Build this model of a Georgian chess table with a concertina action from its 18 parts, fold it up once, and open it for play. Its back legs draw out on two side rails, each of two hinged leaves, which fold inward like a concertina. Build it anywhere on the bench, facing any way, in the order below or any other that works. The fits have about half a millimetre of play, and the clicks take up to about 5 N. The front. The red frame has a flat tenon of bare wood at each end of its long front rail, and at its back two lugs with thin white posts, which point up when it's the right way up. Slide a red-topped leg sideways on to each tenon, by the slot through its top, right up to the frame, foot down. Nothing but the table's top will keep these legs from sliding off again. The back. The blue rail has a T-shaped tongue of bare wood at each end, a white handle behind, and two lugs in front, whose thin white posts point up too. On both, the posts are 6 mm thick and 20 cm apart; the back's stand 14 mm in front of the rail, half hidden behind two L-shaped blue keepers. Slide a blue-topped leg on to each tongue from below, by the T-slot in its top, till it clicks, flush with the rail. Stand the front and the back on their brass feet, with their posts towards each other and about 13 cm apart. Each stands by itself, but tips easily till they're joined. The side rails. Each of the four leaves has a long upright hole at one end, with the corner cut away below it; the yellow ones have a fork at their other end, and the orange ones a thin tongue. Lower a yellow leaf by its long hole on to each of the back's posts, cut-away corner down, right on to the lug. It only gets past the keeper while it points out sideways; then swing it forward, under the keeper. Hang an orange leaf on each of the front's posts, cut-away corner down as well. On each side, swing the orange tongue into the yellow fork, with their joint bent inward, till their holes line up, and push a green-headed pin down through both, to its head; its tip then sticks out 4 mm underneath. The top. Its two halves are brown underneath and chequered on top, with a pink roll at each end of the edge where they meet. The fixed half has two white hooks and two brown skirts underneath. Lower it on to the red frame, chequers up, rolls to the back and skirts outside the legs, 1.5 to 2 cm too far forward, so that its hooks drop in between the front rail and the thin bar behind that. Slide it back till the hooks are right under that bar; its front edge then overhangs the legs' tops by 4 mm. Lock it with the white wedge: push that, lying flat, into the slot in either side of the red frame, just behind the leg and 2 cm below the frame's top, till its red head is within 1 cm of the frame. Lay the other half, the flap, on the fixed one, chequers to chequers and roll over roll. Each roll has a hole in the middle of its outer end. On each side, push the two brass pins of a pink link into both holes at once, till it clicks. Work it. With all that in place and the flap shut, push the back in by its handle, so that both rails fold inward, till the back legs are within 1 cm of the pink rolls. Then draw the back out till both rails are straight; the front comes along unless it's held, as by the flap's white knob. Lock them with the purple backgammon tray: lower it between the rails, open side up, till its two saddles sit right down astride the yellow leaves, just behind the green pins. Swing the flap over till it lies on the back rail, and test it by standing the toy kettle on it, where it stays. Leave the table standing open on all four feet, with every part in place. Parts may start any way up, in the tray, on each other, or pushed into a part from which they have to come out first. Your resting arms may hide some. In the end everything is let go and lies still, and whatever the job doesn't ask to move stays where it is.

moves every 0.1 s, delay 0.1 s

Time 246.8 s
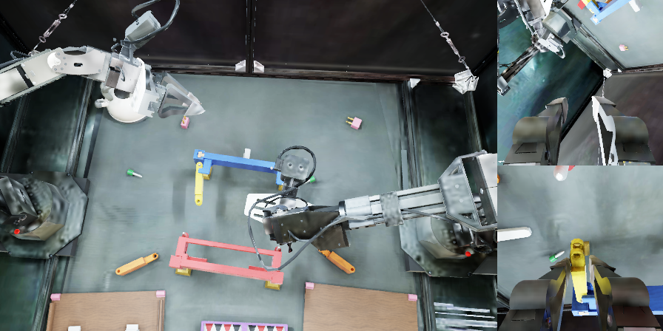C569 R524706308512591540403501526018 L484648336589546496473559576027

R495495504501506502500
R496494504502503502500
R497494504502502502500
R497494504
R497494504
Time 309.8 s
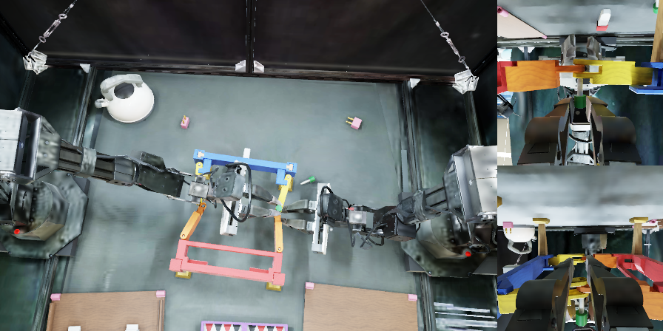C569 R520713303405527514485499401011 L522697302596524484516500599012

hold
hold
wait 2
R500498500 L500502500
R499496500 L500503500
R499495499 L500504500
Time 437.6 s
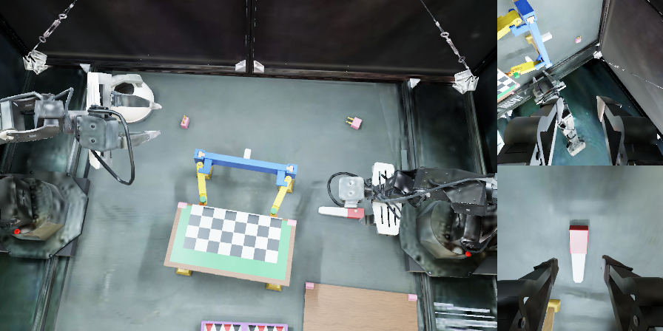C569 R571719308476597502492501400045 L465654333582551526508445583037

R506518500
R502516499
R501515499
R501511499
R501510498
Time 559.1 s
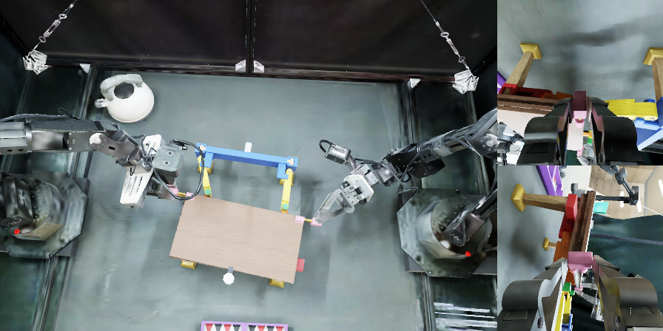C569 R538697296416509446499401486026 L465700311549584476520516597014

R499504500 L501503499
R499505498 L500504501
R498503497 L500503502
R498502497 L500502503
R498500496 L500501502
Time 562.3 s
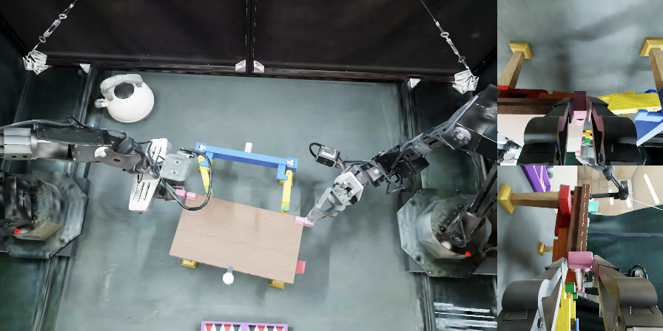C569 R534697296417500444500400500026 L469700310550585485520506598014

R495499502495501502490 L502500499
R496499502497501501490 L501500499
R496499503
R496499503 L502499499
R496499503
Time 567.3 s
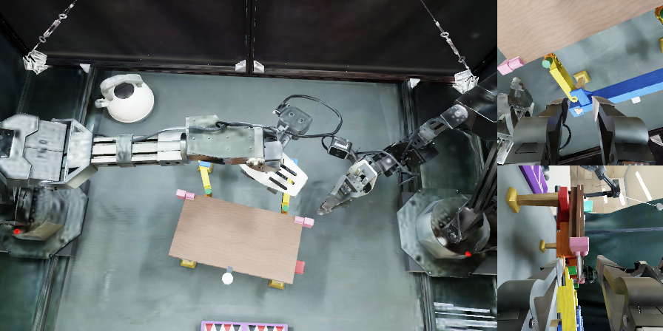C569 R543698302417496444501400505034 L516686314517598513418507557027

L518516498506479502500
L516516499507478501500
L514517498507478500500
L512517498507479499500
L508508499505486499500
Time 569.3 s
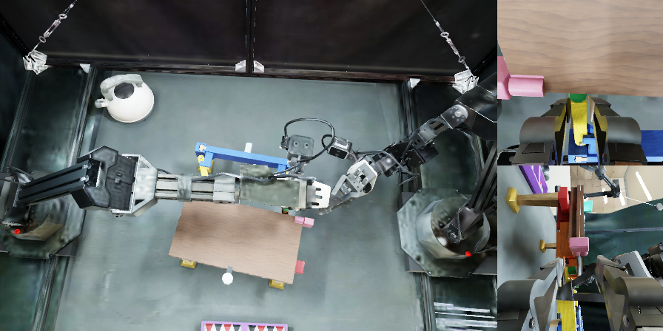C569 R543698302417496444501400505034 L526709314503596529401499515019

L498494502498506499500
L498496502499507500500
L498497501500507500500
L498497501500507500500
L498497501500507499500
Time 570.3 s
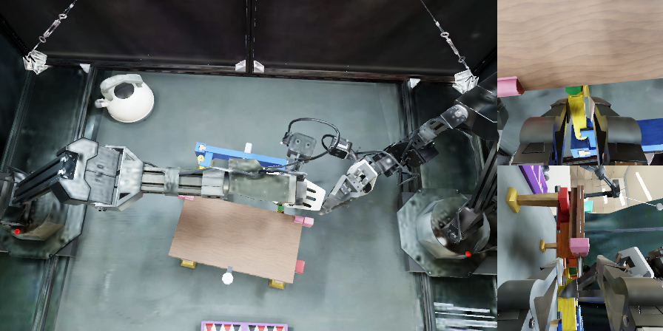C569 R543698302417496444501400505034 L524707314509596527406499533019

L497498503500507500500
L498498503500507500500
L498497502500504500500
L499498502
L500498502
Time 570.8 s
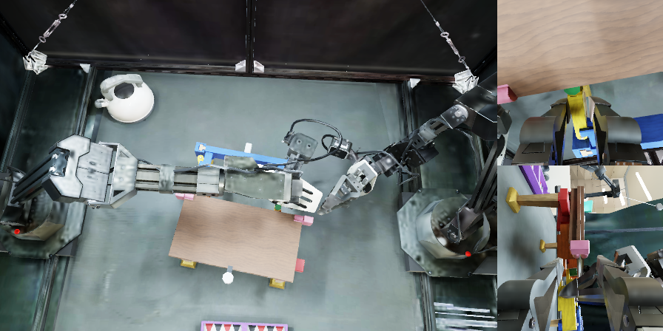C569 R543698302417496444501400505034 L523707314511596526409499541019

L500497502
L500497502
L500497502
L500498503
hold
hold
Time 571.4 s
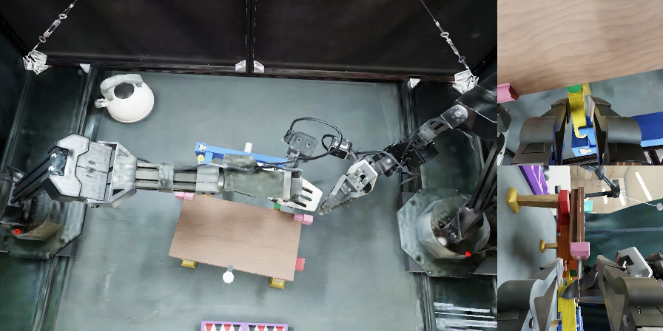C569 R543698302417496444501400505034 L523707315511596526409499542019

hold
L500500500500500499512
L500500500500500499512
L500500500500500500507
hold
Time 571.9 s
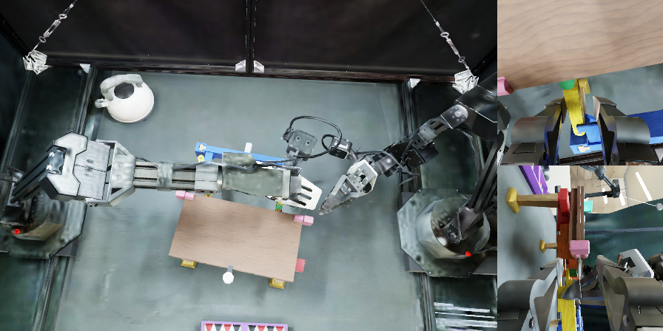C569 R543698302417496444501400505034 L523706315512596526409500541029

L501501498
L501501498
L500493496
L500484493
R499485501 L498467487
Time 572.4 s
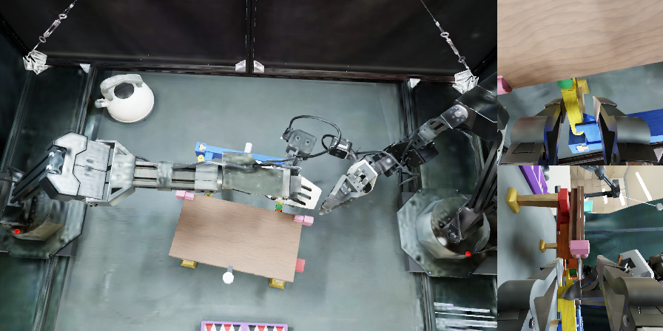C569 R543698302417496444501400505034 L522705316511596526409499541029

R498469504 L496454482501500498500
R498452503 L493446470503499495512
R499443501 L490444462504497493512
R498454501506498503500 L488459457505496494508
R497468502510495505500 L485474457506496496500
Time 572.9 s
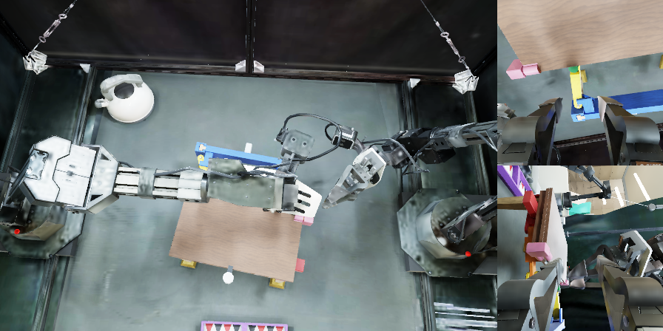C569 R542682302418497443500400506034 L519688306513595529407501538040

R494477504512493505500 L484486459507496498500
R494485504508495504500 L488495473505497500500
R493492504508495504500 L487499474505497500500
R492496504509493504500 L484500472507496500500
R491497505512492505500 L480499466508495500500
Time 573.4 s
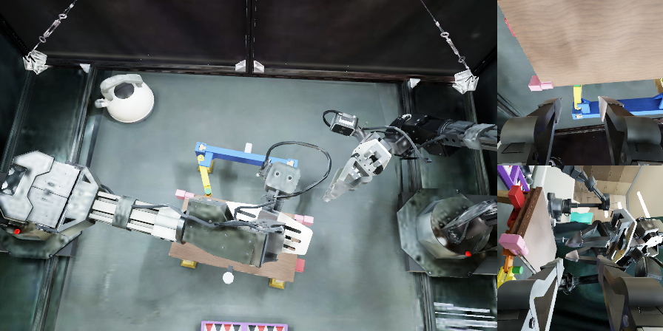C569 R541674303423501437505400493034 L514682292515591538405503532041

R493498504508494504500 L485500471506498500500
R492499505508494505500 L483499471506497499500
R491500506510493505500 L480499472508495498500
R490501506512492506500 L477498468510495497500
R492500505508494505500 L483499473507498499500
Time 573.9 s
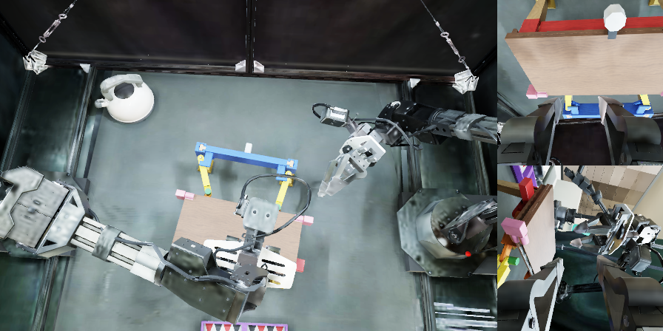C569 R539675305429506430511403480034 L506681280515587548403503525041

R492500505508493505500 L482505474508498499500
R491501506510492505500 L480511476510496498500
R490501507512492506500 L479515473512496498500
R488502508514490507500 L479524471512498501500
R487503510516488508500 L482533477512499503500
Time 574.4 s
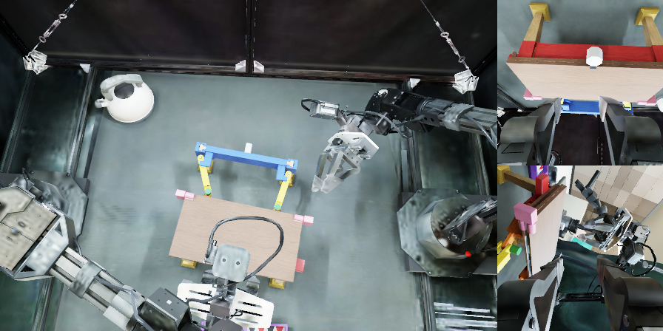C569 R537676307437513424520408468034 L498682268517579558402506521041

R486504511517486509500 L488533491510499504500
R486505512517486510500 L494527500507499503500
R485505513517486510500 L497518504505499503500
R485505513517486510500 L498514503503499502500
R485506514517486509500 L498511502503499502500
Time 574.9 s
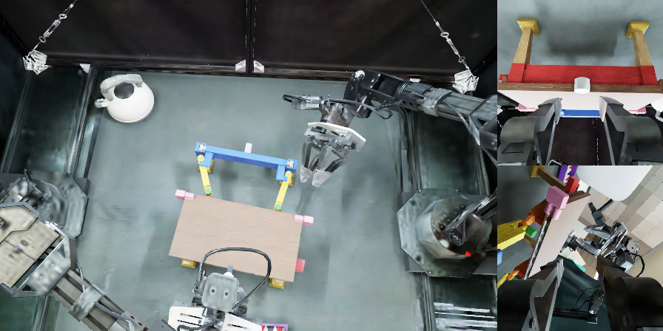C569 R533679312450526417538421452034 L494689264516574565402503521041

R484506514517486509500 L499509502
R484506515516486510500 L498510502502500502500
R483506515516486510500 L498509501
R483506516516486510500 L499507501
R482505516517486510500 L499504501
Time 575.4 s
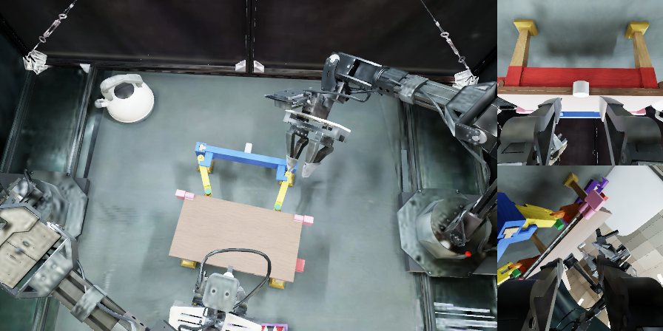C569 R528683318464541416558439445034 L494691264515574566402502521041

R481505517517485510500 L499503501
R481505517517485509500
R481505517516485509500
R480504518516485510500
R479504519517485510500
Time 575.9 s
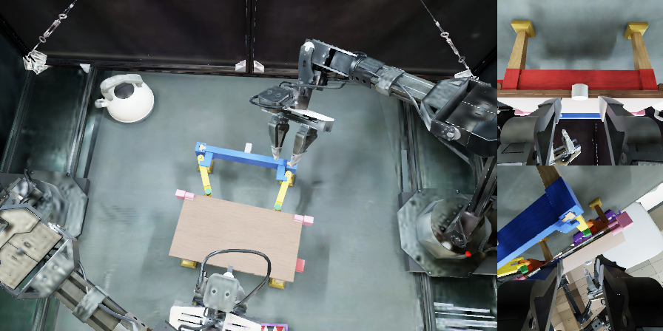C569 R522688326477558422576460448034 L494692265514573567402501520041

R479504519517486510500
R478503518517485509500
R477502519516485509500
R477501519516485509500
R477500519516485509500
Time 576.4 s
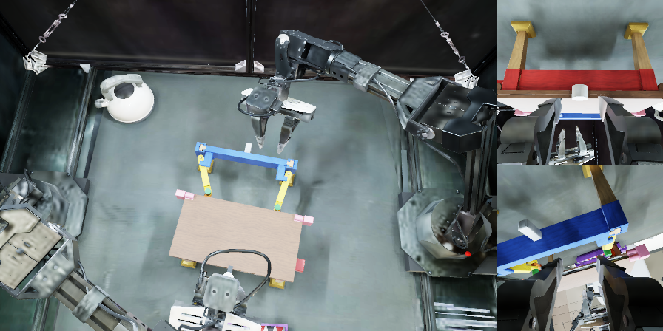C569 R515692335486573433590480460034 L494692265514573566402501520041

R476501519517485509500
R476501518517486509500
R482499511511491507500
R486502508508494505500
R488504507506496505500
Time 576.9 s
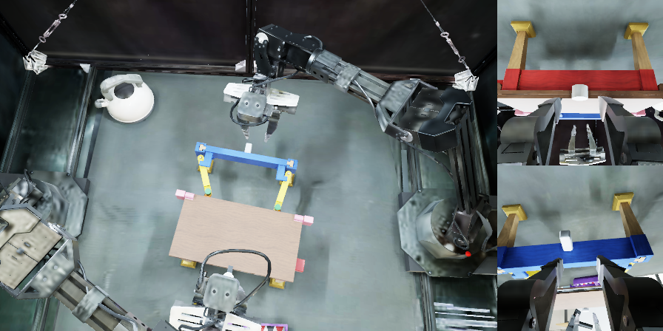C569 R509695342492584446597494476034 L494692265514573566402501520041

R488505505506496504500
R488503504505497504500
R489500502504497504500
R491499500503498504500
R492499498502499503500
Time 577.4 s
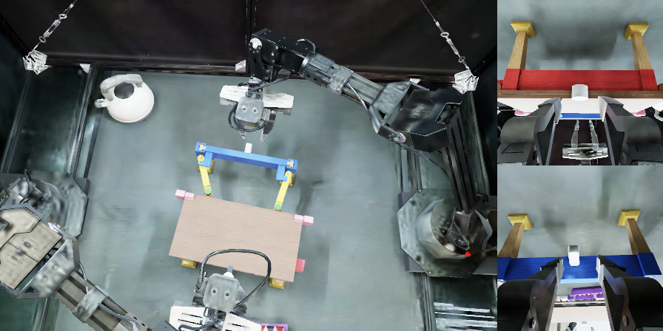C569 R507699344493587451598497481034 L494692265514573566402501520041

R493501496
R494502495
R495501495
R496499496
R496496498
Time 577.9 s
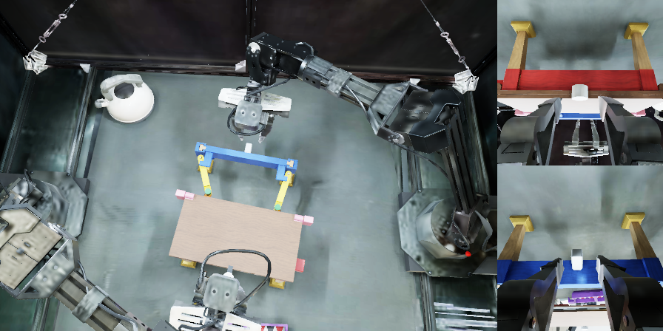C569 R506701344492587452598498481034 L494692265514573566402501520041

R495496498
R496496498
R496496498
R496496498
R497496498
R498496500
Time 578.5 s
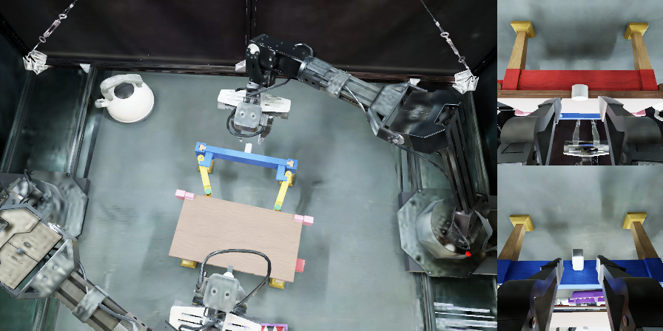C569 R506701343492587452598499482034 L494692265514573566402501520041

R498496501
R499496501
R499496501
R499497501
R499497500
R499498500
R500498500
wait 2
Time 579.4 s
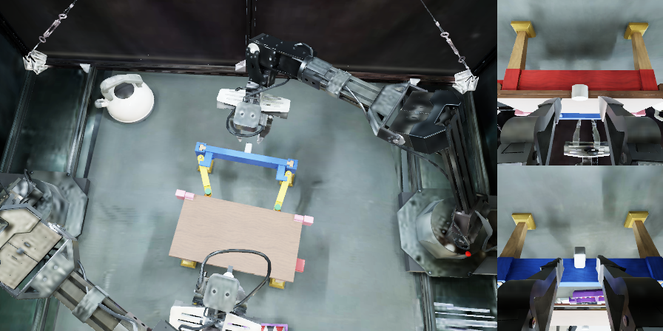C569 R505701343491587452598500482034 L494692265514573566402501520041

hold
hold
R500505498 L500504502
R500509496 L502507506
R500512493 L502508507
R500511493 L502507508
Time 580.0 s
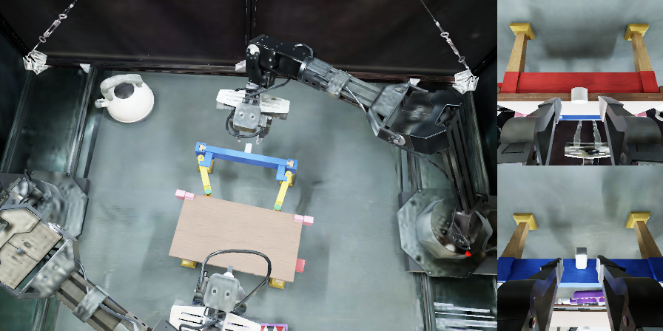C569 R505702343491587452598500481034 L494694265515573567402500521041

R501510493 L502505507
R501510494 L503504507
R501510495 L503504508
R501511494 L503503508
R501508495 L502501506
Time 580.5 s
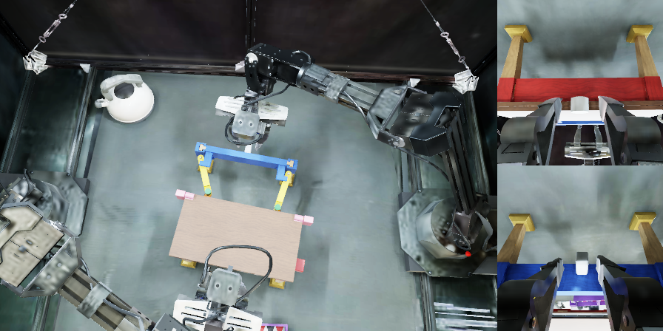C569 R504705341491587453598501481034 L495697267514573567402500521041

R501505497 L501499504
R502504498 L501497503
R502504498500500500466 L501496502500500499460
R502503498500500500466 L501496502500500499460
R502502499500500500479 L501497501500499499472
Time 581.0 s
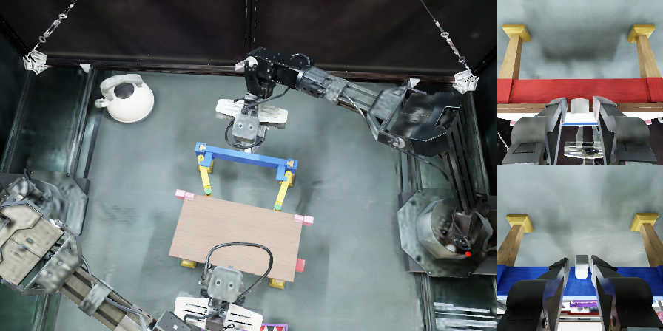C569 R504706340490587453598501481017 L495698268514573567402500521024

R501502499499500499487 L501499501500499500481
R500501499500500500487 L501498501500500499481
R501502499499500500486 L501498500500500500481
hold
hold
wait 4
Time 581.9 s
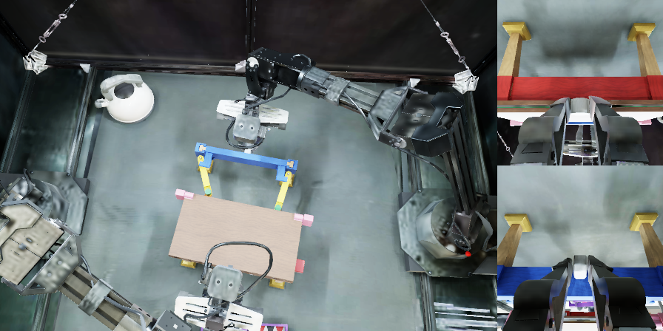C569 R504706339490587452598501481014 L495697268514573567402500521020

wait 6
R500500493
R500500485
R501500479
R500500473
R499500470
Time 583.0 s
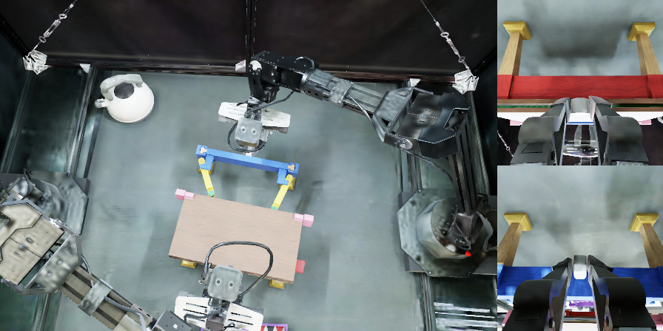C569 R505706337489587453598502480014 L495697268514573567402500521020

R498501470499500499490
R498500470
R499500471
R500500471
R500500471
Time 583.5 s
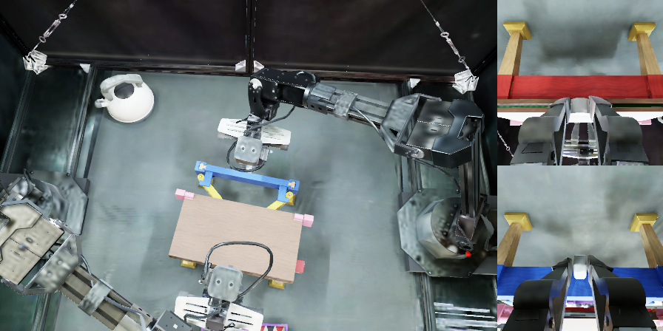C569 R505706327489587452598501480014 L495697268514573567402500521020

R499500479
R499500481
R499500482499501499490
R499500481
R499500484
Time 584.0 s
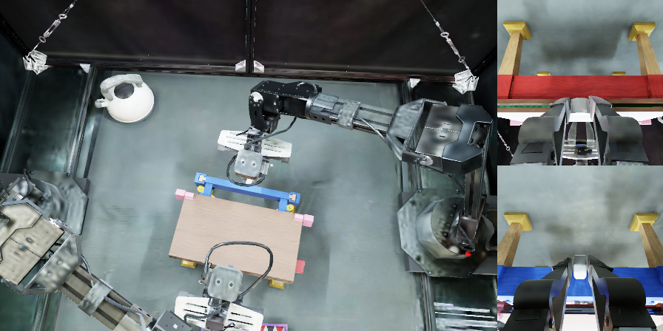C569 R505706320489587452598501479014 L495697268514573567402500521020

R499500486
R499500487
R498500487
R497501486
R497500486
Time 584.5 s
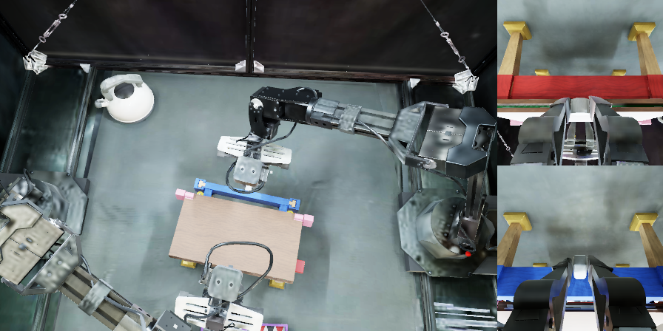C569 R505706317489587452598501479014 L495697268514573567402500521020

R497500486
R498501488
R498501490
R499500492
R499501492
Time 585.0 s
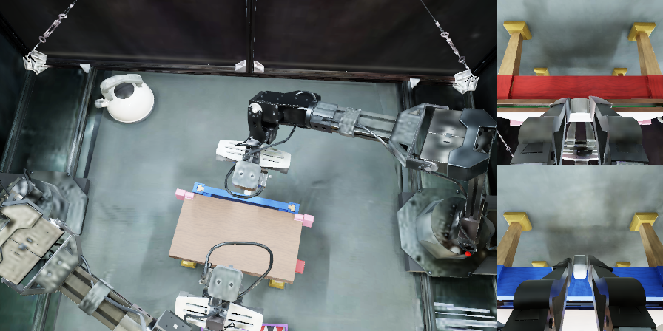C569 R504706315489587452598501479014 L495697268514573567402500521020

R499501492
R498500493
R499500494
R499501496
hold
hold
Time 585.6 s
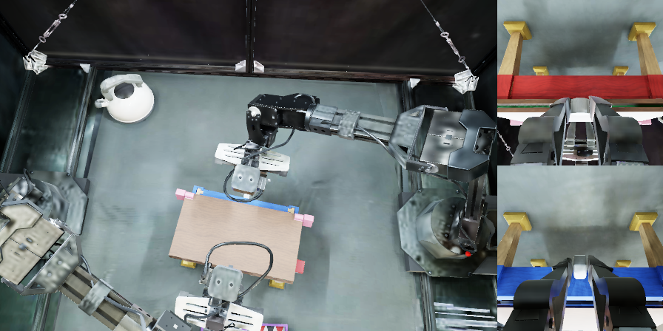C569 R504706313489587452598501480014 L495697268514573567402500521020

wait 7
R502500510
R504501520
R505500529
R506499535
R507499540501501500490
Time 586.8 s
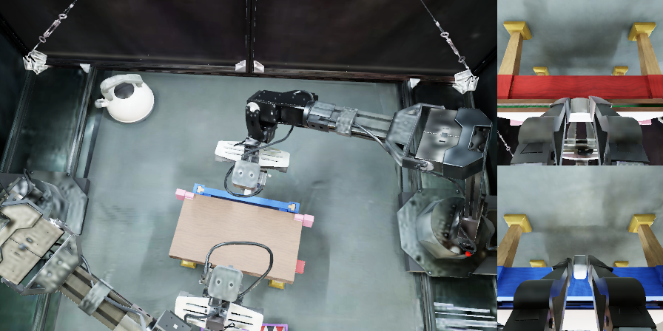C569 R504706316491586450598500482014 L495697268514573567402500521020

R508499544
R509499546
R509499546501503500490
R509499546501503501490
R510499545501503500490
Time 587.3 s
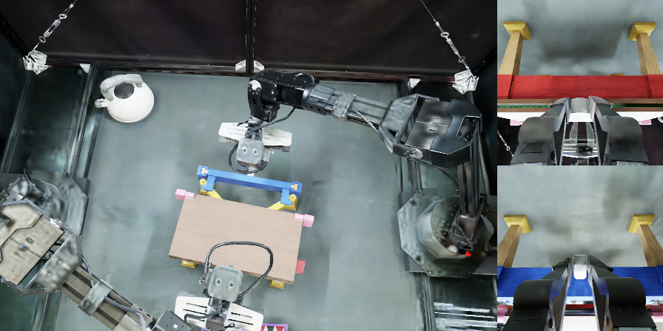C569 R506707327491585449599499483014 L495697268514573567402500521020

R509499540502503500490
R508499534502503500490
R508498531503503500490
R508498530502503501490
R508499530502503500490
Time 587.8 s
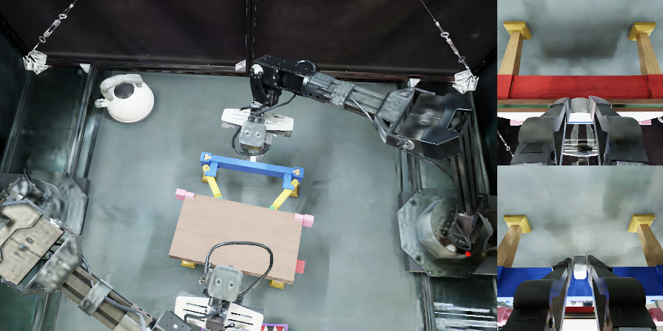C569 R508707335492585448599499484014 L495697268514573567402500521020

R508499531502504500490
R508498531503504500490
R509498532503504500490
R509499528502504500490
R509498524502504500490
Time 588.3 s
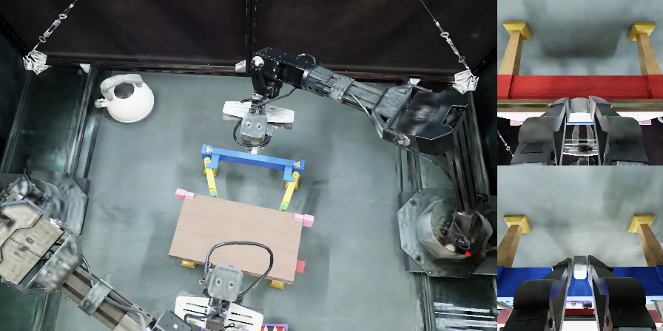C569 R508707339492585448599499483014 L495697269514573567402500521020

R507499520502503500490
R508498520502504500490
R507498516502504501490
R506499514502504500490
R505498509502503500490
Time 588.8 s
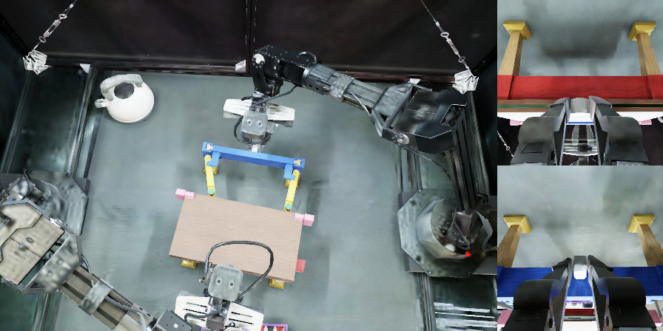C569 R508707340492585448599499483014 L495697269514573567402500521020

R505499506502503500490
R504498503502502500490
R504498501
R503498502
R503498502
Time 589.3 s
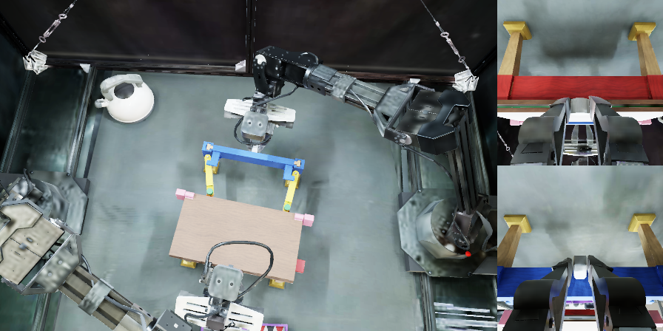C569 R508707340490585449598500481014 L495697269514573567402500521020

R503498502
R504499502
R504498503
R504498503
R503498502
R502498502
R501499502
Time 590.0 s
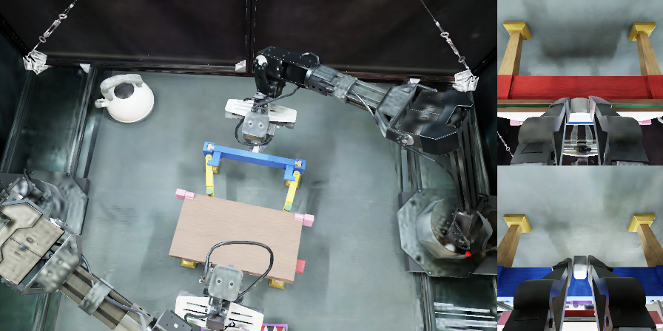C569 R509707340491586450598500481014 L495697269514573567402500521020

hold
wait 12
R501499502
R502500507
R502499509
R502499510
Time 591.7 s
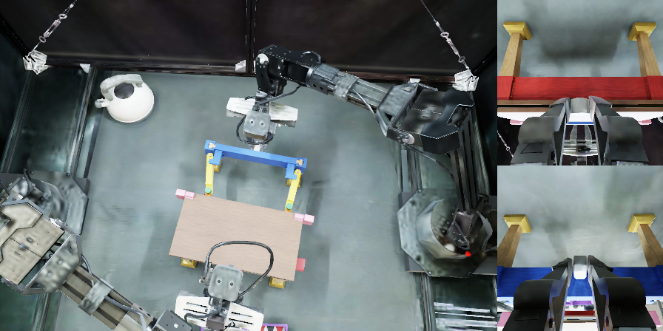C569 R510706341491586450598499481014 L495697269514573567402500521020

R500500511500501500490
R499500511
R500500512
R501500514500501500490
R501500513 L499501497
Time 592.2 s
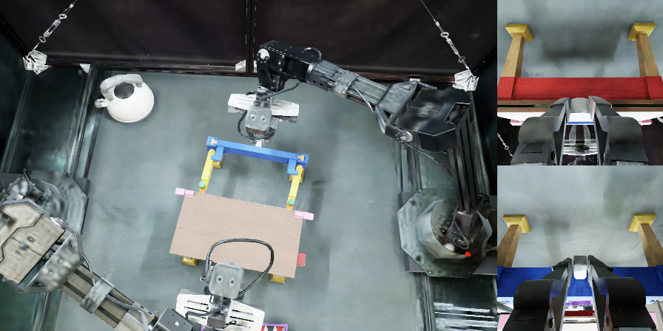C569 R511706343492586450598499481014 L495697270514573567402500520020

R501501511 L499501497
R501500510 L499501496
R501500510 L498501497
R500500506 L499501496
R499500502 L499501497
R500500502 L499501497
R500500499 L499501497
R499500496 L498500497
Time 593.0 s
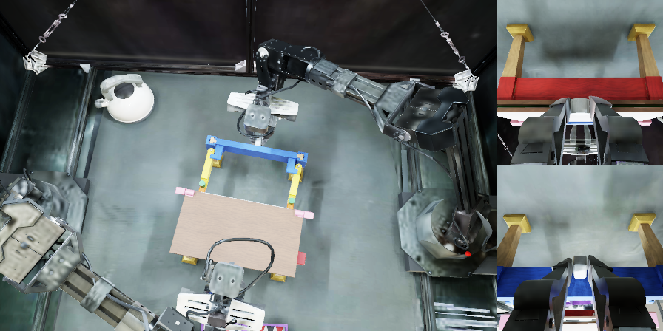C569 R510706344491586449598499481014 L495697270514573567402500520020

R499500495 L499500498
R499499494
R499499491
R498499489
R498499490
